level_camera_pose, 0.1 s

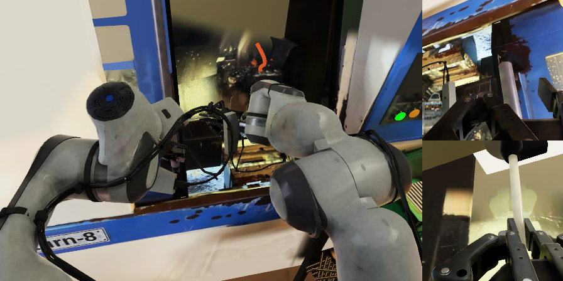R -28 709 819, -83 27 50, -7 -92 38, 13. L -114 567 500, 9 88 46, -98 1 18, 50. Camera 966, 0 71 70, 100 0 0
R493677455417527550493408538013 L472642375509588546402501518050

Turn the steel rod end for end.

R500676453416528546491408539000 L473641375510589545402501521049
